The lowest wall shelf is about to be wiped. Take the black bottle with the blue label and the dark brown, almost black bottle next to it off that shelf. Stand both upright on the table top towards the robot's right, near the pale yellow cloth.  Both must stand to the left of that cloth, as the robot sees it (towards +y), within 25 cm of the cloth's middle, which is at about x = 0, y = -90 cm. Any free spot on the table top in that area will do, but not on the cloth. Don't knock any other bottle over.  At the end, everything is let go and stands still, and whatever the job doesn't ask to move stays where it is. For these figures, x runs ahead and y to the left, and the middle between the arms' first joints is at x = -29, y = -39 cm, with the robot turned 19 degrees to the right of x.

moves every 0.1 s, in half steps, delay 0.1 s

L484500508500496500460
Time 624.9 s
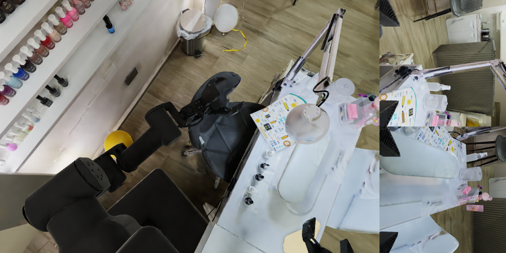C575 R614692218547556568582500443108e523686138 L547694340582526551553502415108e428691257

L467500515500492500460
L446502523499486498463
L435504528499482498481e447494504
L432504530500482500495e440490513
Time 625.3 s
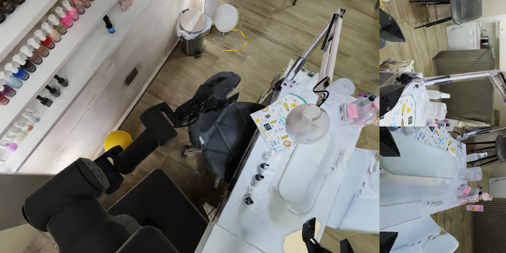C575 R614692218547556568582500443108e523686138 L537694345577525559561500420067e424691255

L432504530501484502500
L433502529500484500500
L432502530500484500500e457492495
L432502530500482500500e453488500
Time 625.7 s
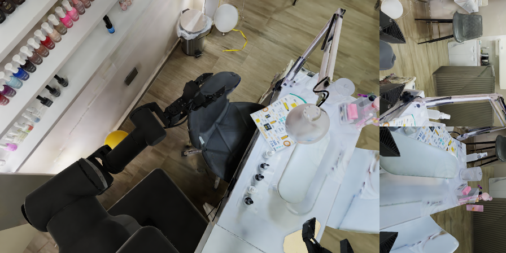C575 R614692218547556568582500443108e523686138 L524695351570525567569501428067e415690254

L430502531502482499500
L434502526502484499500
L432504527500482500500e466490495
L432502530500482500500e463488501
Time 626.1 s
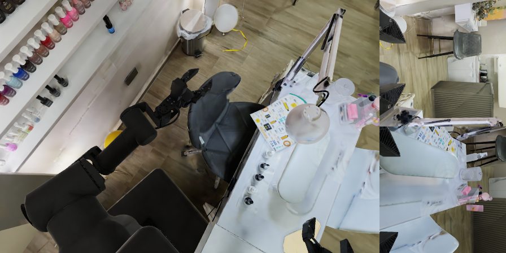C575 R614692218547556568582500443108e523686138 L510695357560524576578500438067e408688253

L433502532500484500500
L432502530500484500500
L432500530500482500500
L433500529500482500500e471488499
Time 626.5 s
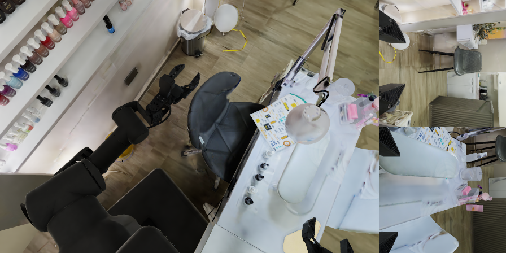C575 R614692218547556568582500443108e523686138 L496695363551524583585501448067e403686251

L433500529501482497500e466486502
L430504531502484499500
L430508528500484500500
L429504529500482500500
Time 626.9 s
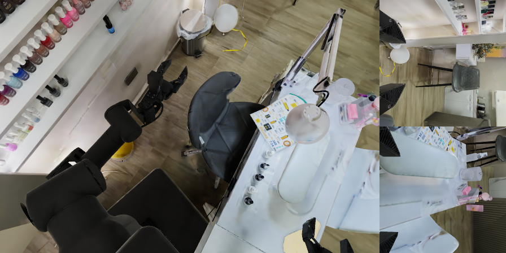C575 R614692218547556568582500443108e523686138 L485695368542523588590500457067e399685251

L429504529500482500500e479490501
L432504530500482500500e476488507
L432504530499482503500
L432504530500482500500
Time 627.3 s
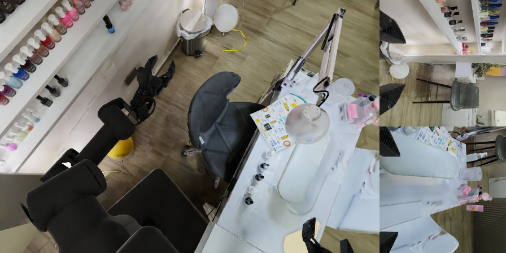C575 R614692218547556568582500443108e523686138 L470695375529523593595500470067e396683250

L432504530500484500500
L429506529500482500500e484492505
L427502530500482500500e484490508
L432504530501484502500
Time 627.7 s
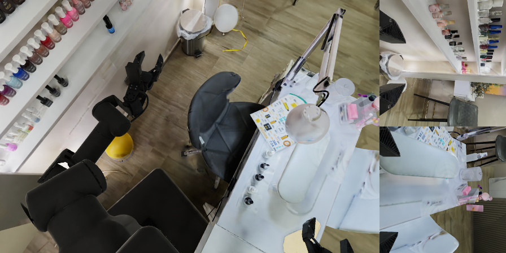C575 R614692218547556568582500443108e523686138 L456695381518522596598499482067e395683250

L430502531501482502500
L430502531500482500500
L432500530500482500500
L432502530500482500500e492494514
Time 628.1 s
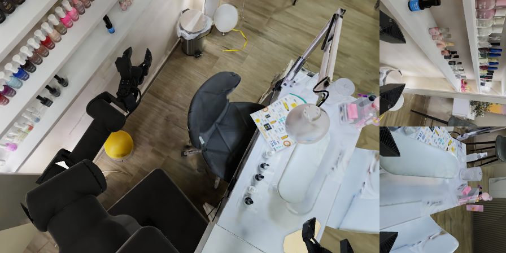C575 R614692218547556568582500443108e523686138 L442696387506522597600500494067e395682251

L432502530502482499500e492494517
L432500530503482501500
L432502530500482500500
L433496532500484500500
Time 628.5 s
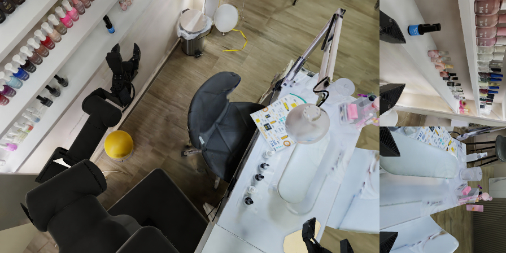C575 R614692218547556568582500443108e523686138 L428696393493522597600500507067e394682254

L438496528500484500500
L460500519500490500500
L470500516502492499500
L467500515502490499500
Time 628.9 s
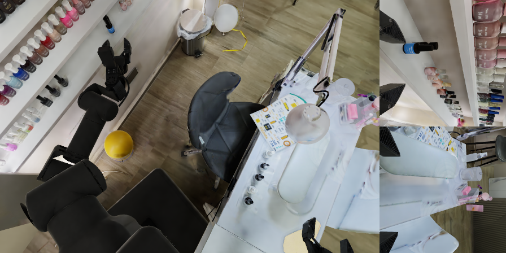C575 R614692218547556568582500443108e523686138 L420696397486521597599500514067e395682256

L467498515500490500500
L473496514501494502500e494494513
L478496511501496502500e492494510
L481502507500496500500
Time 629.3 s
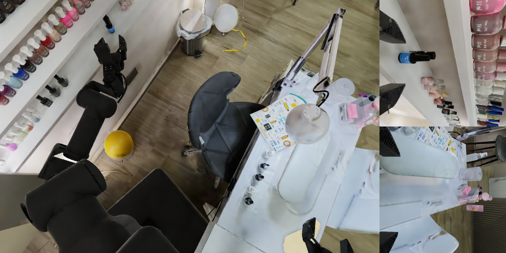C575 R614692218547556568582500443108e523686138 L414696399481521596598500519067e395682258

L483502506
L484498508500496500500
L484498508500494500500
L485498507
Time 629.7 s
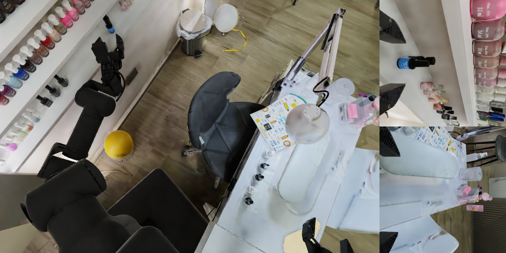C575 R614692218547556568582500443108e523686138 L411696401478521595597500523067e395681259

L491498505
L498500504
L501500502
hold
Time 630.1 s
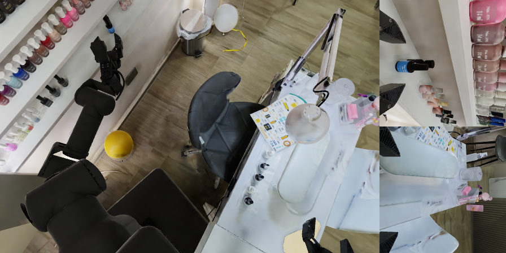C575 R614692218547556568582500443108e523686138 L410696401477521595597500523067e396682260

hold
L499502522502500499472
L499506540502500499472
L495508554500500500479
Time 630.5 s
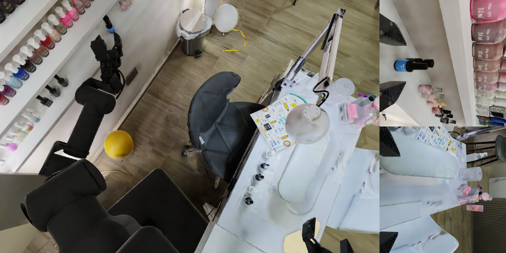C575 R614692218547556568582500443108e523686138 L410697404477521595597500523052e396681262

L495506554500500500493
L494502548
L498502527
L495500522
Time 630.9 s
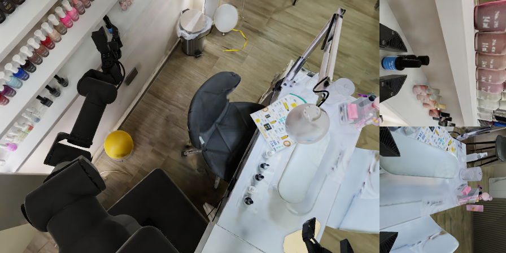C575 R614692218547556568582500443108e523686138 L409698414477521595597500523039e399680271

L493500523
L493498523
L495500519
L496500516
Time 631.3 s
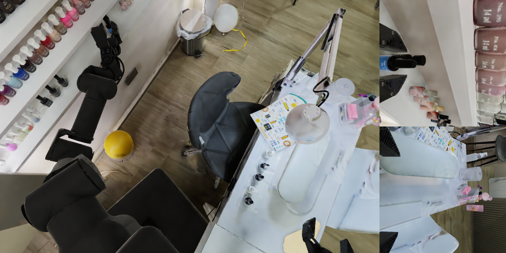C575 R614692218547556568582500443108e523686138 L408698418477521595597500523039e401679274

L498498515
L498498515
L498498515
L497500511
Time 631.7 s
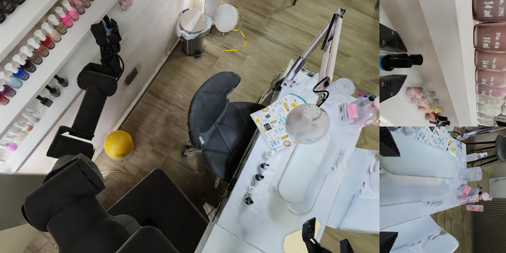C575 R614692218547556568582500443108e523686138 L407698421477521595597500523039e402678277

L499498505
hold
hold
hold
L498500501501500502461
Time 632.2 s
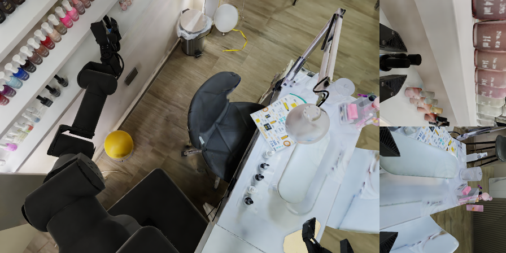C575 R614692218547556568582500443108e523686138 L407698422477521595597500523039e402678277

L498500501501500502461
L500502500500500500473
L500500500500500500484
L500500500500500500484
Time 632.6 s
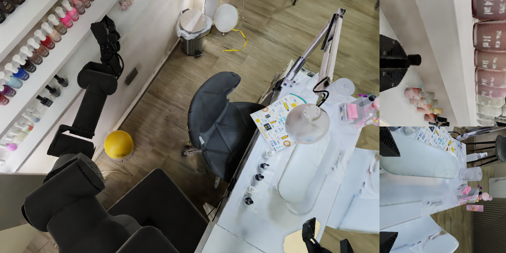C575 R614692218547556568582500443108e523686138 L407698422477520595597500523016e402678277

L500500500500500500484
L501486497
L501474495
L500476496
L499492498
hold
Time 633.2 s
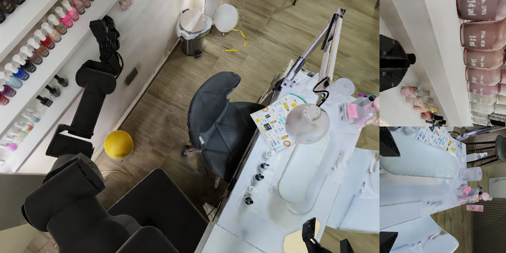C575 R614692218547556568582500443108e523686138 L407694421477520595597500523016e401678276

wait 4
L503500482
L512498465
L533496454500506500490
L548494452500510500490
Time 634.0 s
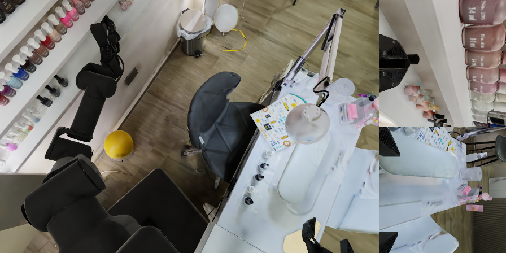C575 R614692218547556568582500443108e523686138 L410694416478520596598500522016e400679273

L549496454500508500490
L556498457500510500490
L562498455500512500490
L558498458500512500490
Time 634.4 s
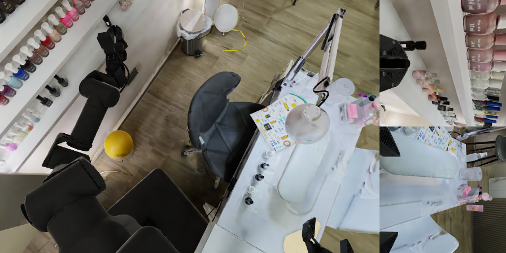C575 R614692218547556568582500443108e523686138 L420693408484520597599500516016e398681266

L560500457499514498490
L560500457500514500490
L558500458498514501490
L558500458498514501490
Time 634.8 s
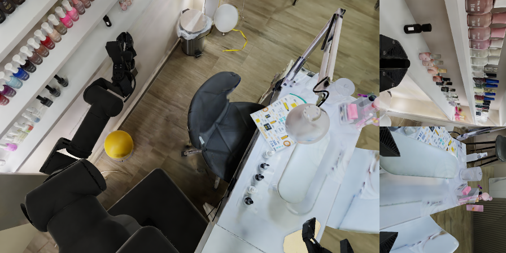C575 R614692218547556568582500443108e523686138 L433693398494521598600500506016e396682260

L560496457500516500490e497504472
L557500456500516500490
L557500456500516500490
L559500455500518500490
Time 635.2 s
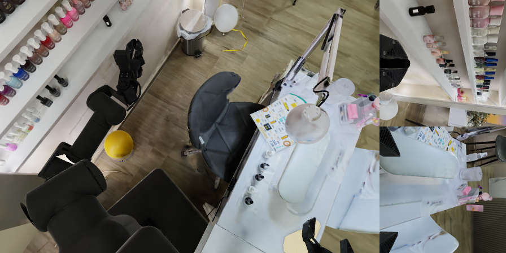C575 R614692218547556568582500443108e523686138 L445692390505521598600500495016e395682256

L557500456500518500490
L557498456500518500490
L559498455500518500490
L557498456500518500490
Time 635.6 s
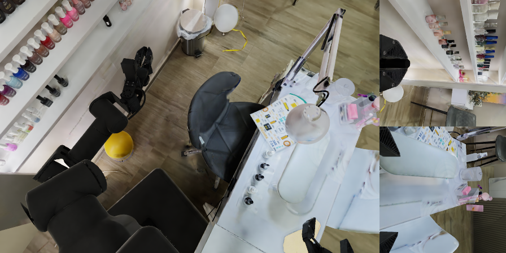C575 R614692218547556568582500443108e523686138 L457692381518521596598500482016e392681252

L556498454500518500490
L558498453502518499490
L556498454502518499490
L555500452500518500490e485490498
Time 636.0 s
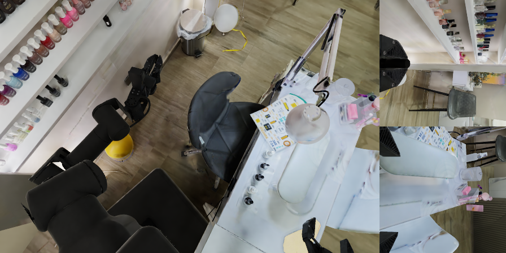C575 R614692218547556568582500443108e523686138 L468693372530521593595500470016e390680250

L557498451501518502490
L555498452500518500490
L554498451500518500490
L554496451502518499490
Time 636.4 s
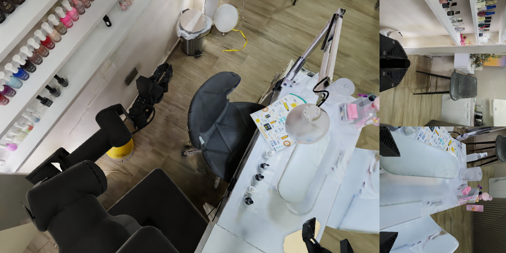C575 R614692218547556568582500443108e523686138 L479693362541521589591500458016e388678250

L554498451502516499490
L553500449500516500490
L555498448500518500490
L552498450500518500490
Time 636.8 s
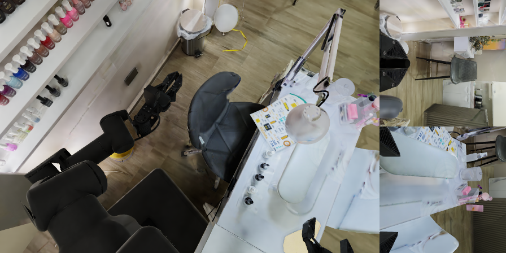C575 R614692218547556568582500443108e523686138 L488693353550521584586500449016e387678249

L551500448500516500490
L551500446500516500490
L551500446500518500490
L551498446500518500490
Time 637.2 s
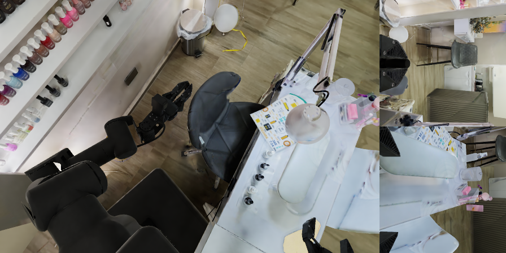C575 R614692218547556568582500443108e523686138 L498693343559521578579500439016e387677250

L551498446500516500490e508506498
L551496446502516499490e511508495
L549496447501516497490
L550496444499516498490
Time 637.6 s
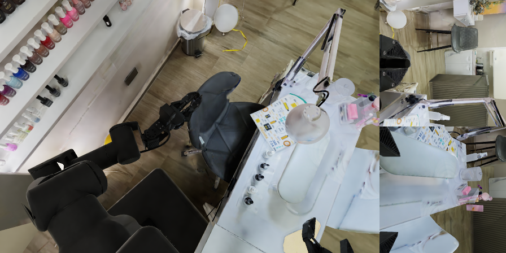C575 R614692218547556568582500443108e523686138 L509694330569521569571500430016e388678250

L549494447502516499490
L548496445502516499490
L549498442502516499490
L547496443500514500490
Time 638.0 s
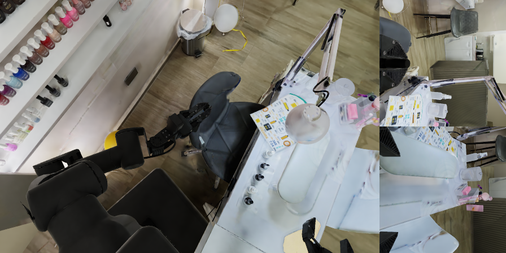C575 R614692218547556568582500443108e523686138 L519694319576521562563500422016e389679252

L546496444500514500490
L547494443501516497490
L545498443501516497490
L543500444502514499490
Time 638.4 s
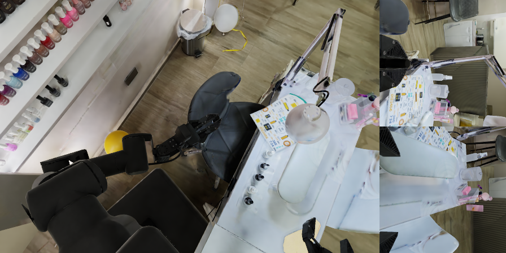C575 R614692218547556568582500443108e523686138 L528694307582521553554500416016e392681253

L545500440500514500490
L544500441500514500490
L542498442500514500490
L544500441500514500490
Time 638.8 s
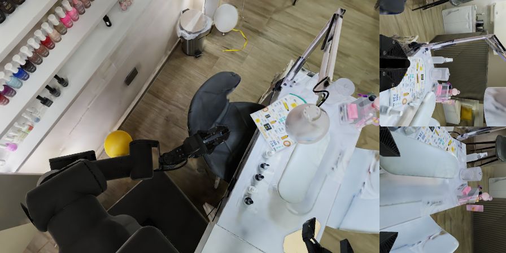C575 R614692218547556568582500443108e523686138 L536695295587521545546500411016e396683254

L542500442501514497490
L541500440501514497490
L540500438500512500490e529514490
L540500438500512500490e530514489
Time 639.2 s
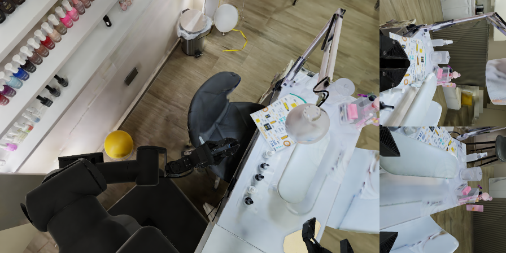C575 R614692218547556568582500443108e523686138 L544696283591521537538501407016e401685254

L540500438499512498490
L540502438500514500490
L537500438500514500490
L535498439502512499490
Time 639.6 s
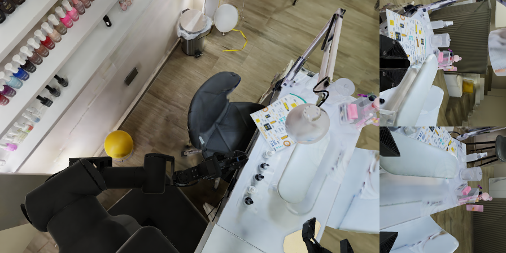C575 R614692218547556568582500443108e523686138 L550697272593521529530500405016e405687253

L538500435499512498490
L536502436499512498490
L535500439502512499490
L536500436500512500490
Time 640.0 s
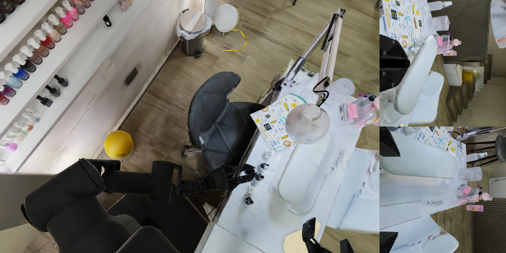C575 R614692218547556568582500443108e523686138 L558698258596521521521500402016e412689252

L534500437500512500490
L533500435502512499490e535506512
L532502434502512499490e537506515
L532500434501512497490
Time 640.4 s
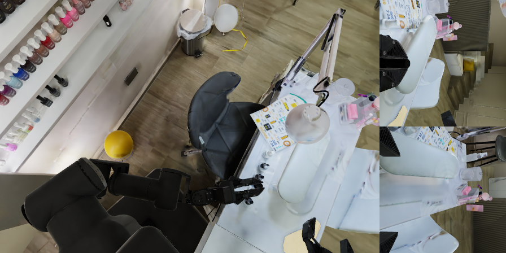C575 R614692218547556568582500443108e523686138 L564699245597521513513501401016e419691251

L532500434499510498490
L532500434500510500490
L532500436500510500490e543504509
L532502436500510500490e543502514
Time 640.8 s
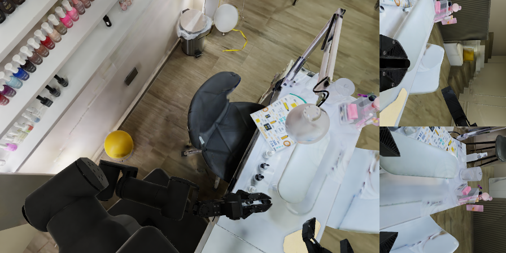C575 R614692218547556568582500443108e523686138 L570700232597522506506499400016e426692250

L532502434502512499490
L531504435501512497490
L529518440501510497490
L530532445502508499490e542498503
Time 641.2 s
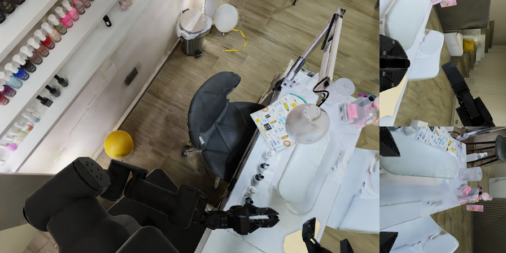C575 R614692218547556568582500443108e523686138 L576702219598521499499500400016e434692250

L526536447500508500490e542496507
L525544459502506499490
L520556467
L516562472501504502490
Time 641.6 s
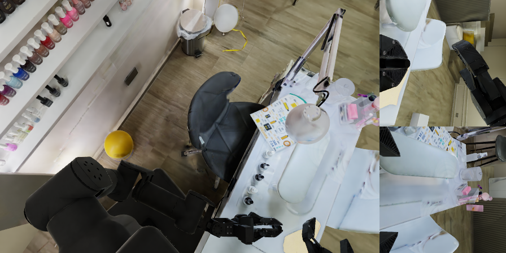C575 R614692218547556568582500443108e523686138 L580710211598520496495500400016e440692250

L510532482e525496511
L508526493e525496518
L509528495
L504540495
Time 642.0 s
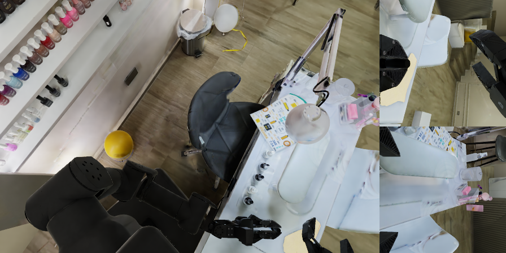C575 R614692218547556568582500443108e523686138 L582720208598521494494500400016e444691249

L506526494
L504520495
L504514495e520496514
L504512495e522494517
